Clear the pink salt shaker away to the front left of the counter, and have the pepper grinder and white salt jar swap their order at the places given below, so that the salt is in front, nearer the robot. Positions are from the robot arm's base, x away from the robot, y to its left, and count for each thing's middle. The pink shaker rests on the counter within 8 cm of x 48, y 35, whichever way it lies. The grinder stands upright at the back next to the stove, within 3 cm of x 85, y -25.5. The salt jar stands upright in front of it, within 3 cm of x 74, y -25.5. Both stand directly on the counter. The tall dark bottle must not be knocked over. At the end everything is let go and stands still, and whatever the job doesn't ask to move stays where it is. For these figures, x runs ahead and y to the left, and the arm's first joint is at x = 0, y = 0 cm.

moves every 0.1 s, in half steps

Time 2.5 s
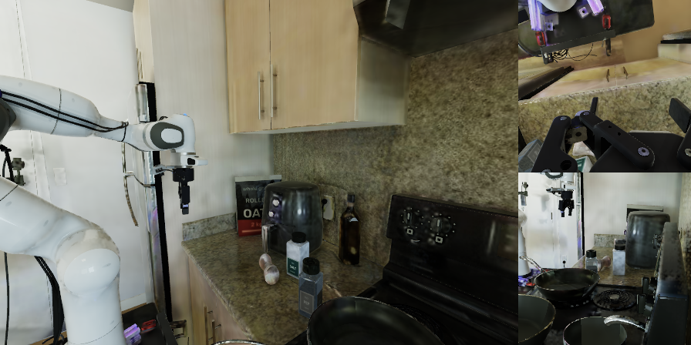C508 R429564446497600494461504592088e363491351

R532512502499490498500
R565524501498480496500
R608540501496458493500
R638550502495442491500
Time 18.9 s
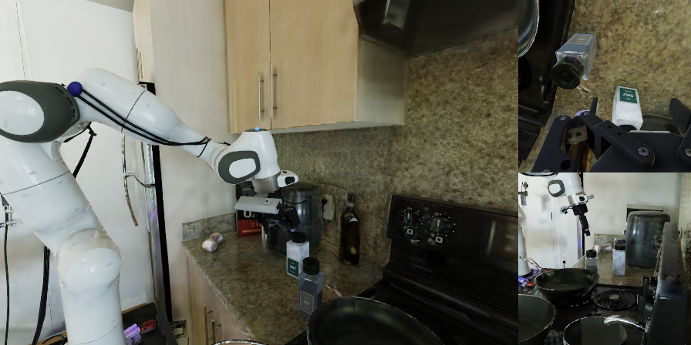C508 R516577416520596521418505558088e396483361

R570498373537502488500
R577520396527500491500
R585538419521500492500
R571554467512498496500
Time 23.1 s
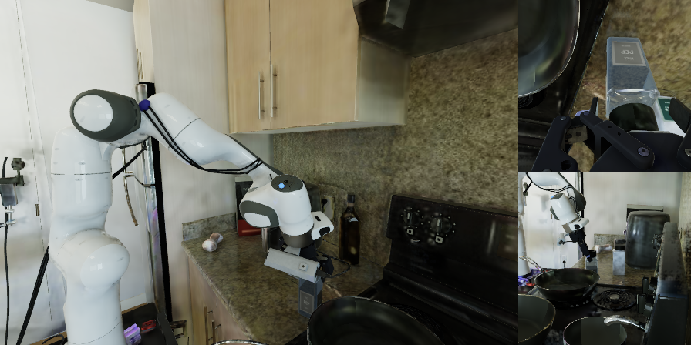C508 R536603405524590536418499558087e419486381

R513506503498502496460
R510500502499500498460
R508498503499500498460
R508496503499500498460
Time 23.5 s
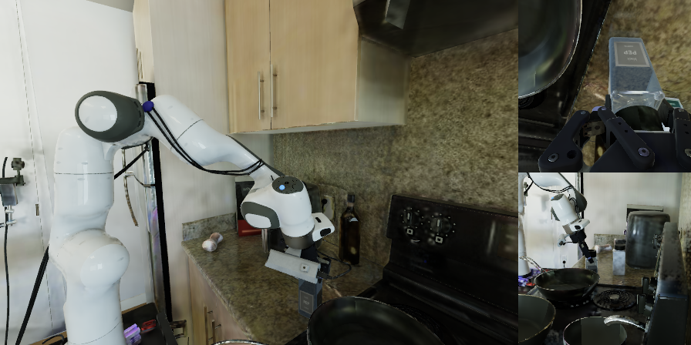C508 R537604405525590536418499558058e420486383

R505498502499502498460
R505498502499502498460
R505498502499502498460
R505498502
R505498502
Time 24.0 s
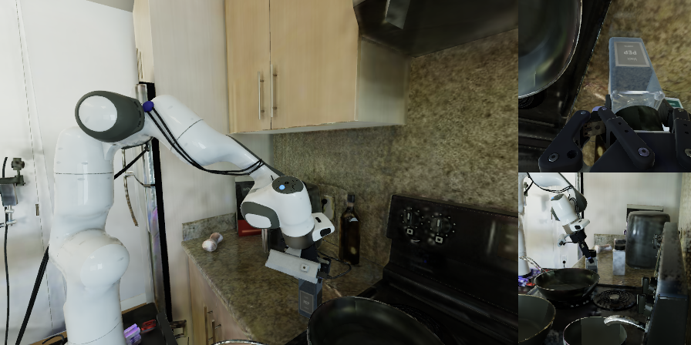C508 R537604405525590536418499558058e420486383

R505498502
R504498500
R503486496
R501474493
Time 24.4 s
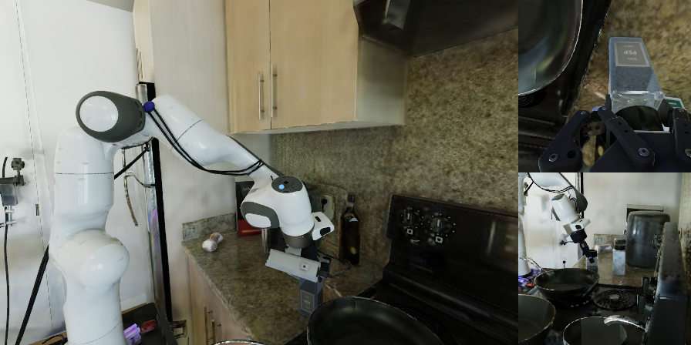C508 R538604406526590535418500558058e419486383

R498452492
R493430490
R490420494
R486418494
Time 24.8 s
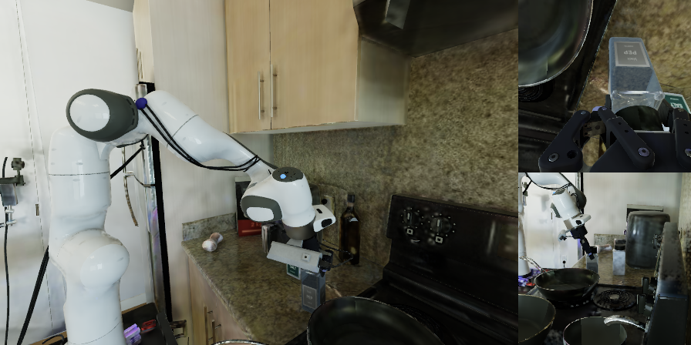C508 R539597404527591533419503559058e417485379

R484438495507498501490
R480460497506498504490
R477478498505498506490
R477490498504498507490
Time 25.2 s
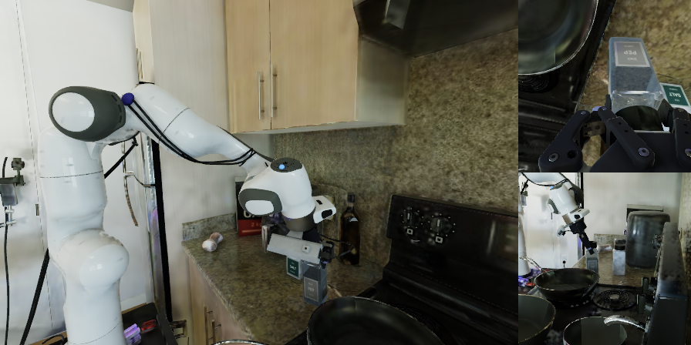C508 R539592404528589534419503559058e414484375

R478492500502498508490
R479492499501498506490
R479492499503496505490
R479492499503496505490
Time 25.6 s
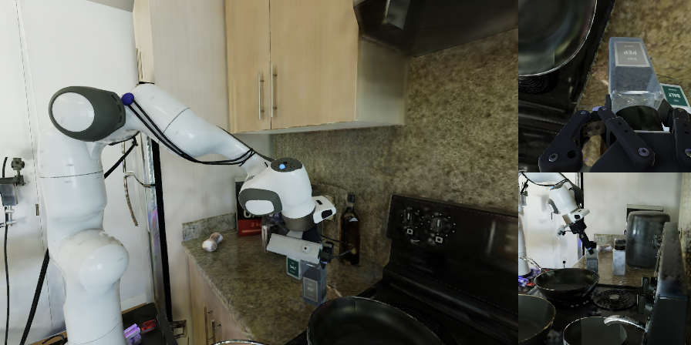C508 R539592404528590534419502559058e414484375

R479492499503496505490
R479492499503496505490
R479492499503496505490
R479492499503496505490
R484490499
R488490499
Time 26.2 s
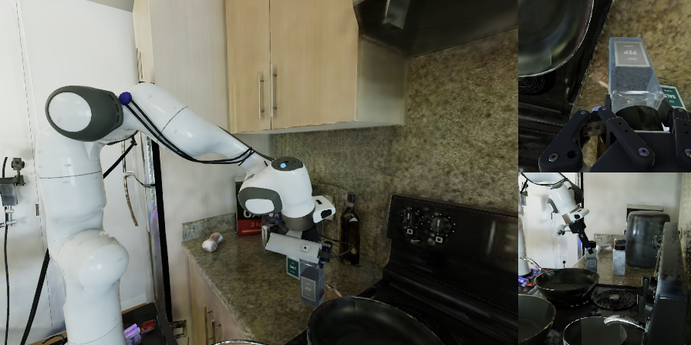C508 R538592404526590535418501558058e414484374

R493494499
R493498499
R495502498
R495502498
R495502498
R496502500
R496502500
R496502500
R496502500
R496502500
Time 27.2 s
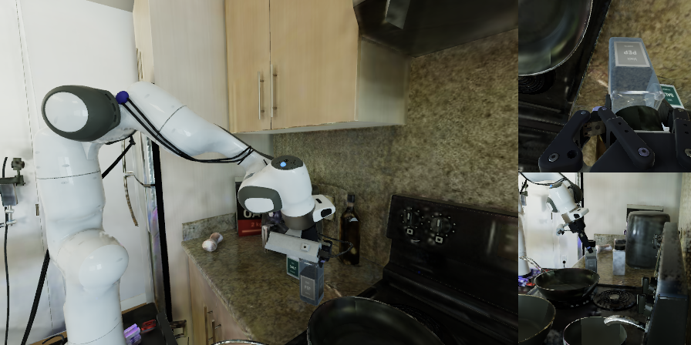C508 R537591404525590536418500558058e413484373

R496502500
hold
hold
hold
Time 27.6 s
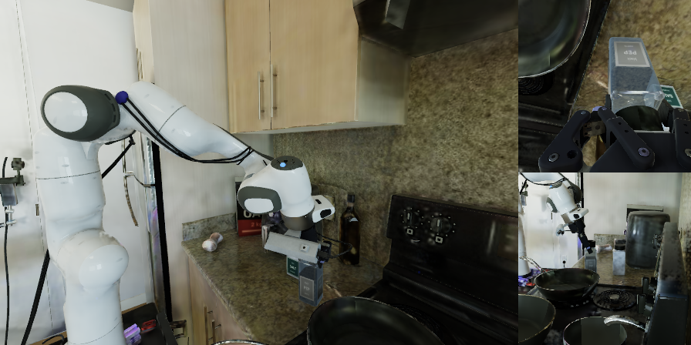C508 R537591404525590536418500558058e413484373

hold
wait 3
R530502523500502500490
R557504545
R592506577500508500490
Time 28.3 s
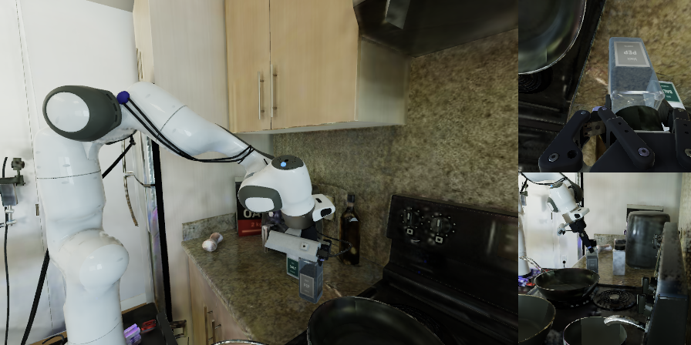C508 R538590407525589537419498559058e415484375

R624514594497508499490
R642526603493510499490
R648538607491510500490
R649546600492512502490
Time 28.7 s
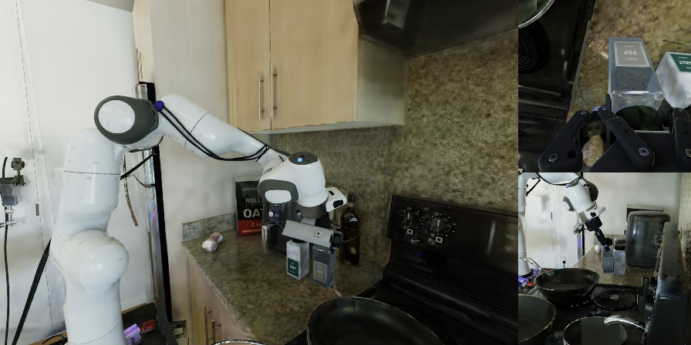C508 R553589421528589536422499563058e424489390

R646548594494514501490
R642544585496514502490
R635540582496512502490
R628534576499510503490
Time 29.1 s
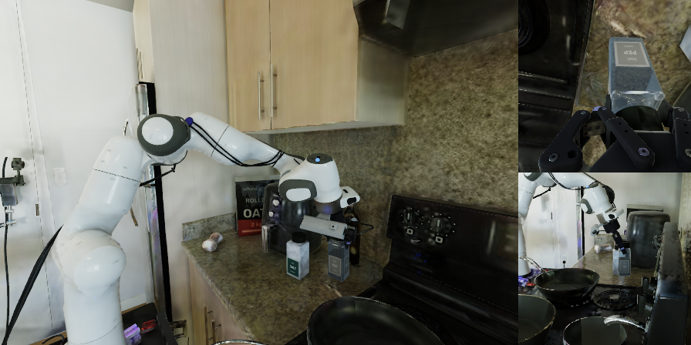C508 R570591434530590532426500568058e436500404

R622530573499510503490
R616530569501508502490
R609530566501508502490
R601532563501506502490
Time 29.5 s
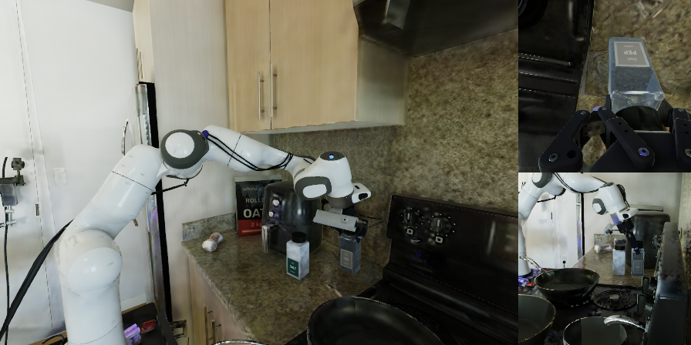C508 R583591442532590530430501571058e446510409

R597534559
R589538556501504502490
R584542552
R575552547
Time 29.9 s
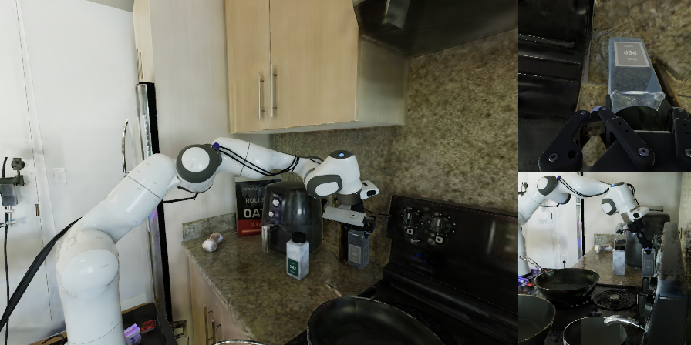C508 R594590449533590530432501573058e454521410

R568560542501502502490
R551570530
R536576522
R523574515
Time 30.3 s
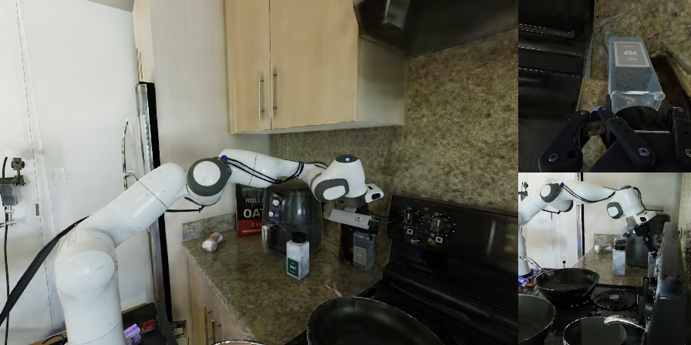C508 R600595452533590529433501574058e460530410

R515566512
R512558510
R512554510
R511552508
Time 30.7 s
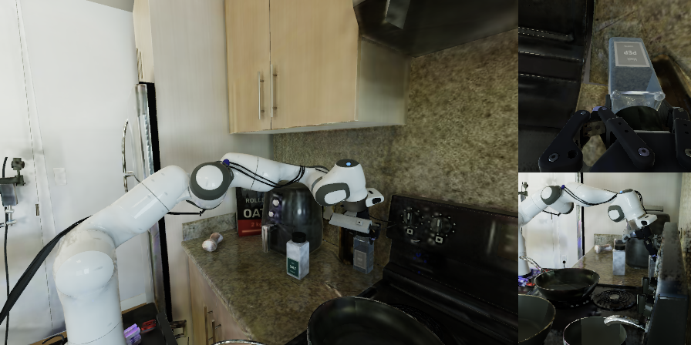C508 R600598452533590528433501574058e461533410

R511552508
R511548508
R512544510
R512542510
